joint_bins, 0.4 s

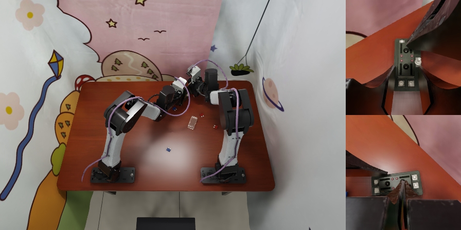R joints 8 111 56 22 -35 -20, 453 -102 54, 60 66 -45, 73 -68 -1, 0. L joints -38 123 57 45 -2 -1, 429 -72 34, 77 -54 -34, -58 -82 0, 35. Camera -179 -43 970, 46 2 -89, 1 -100 -2

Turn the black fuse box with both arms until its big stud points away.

128 128 127 128 128 128 0 129 128 128 128 130 129 47
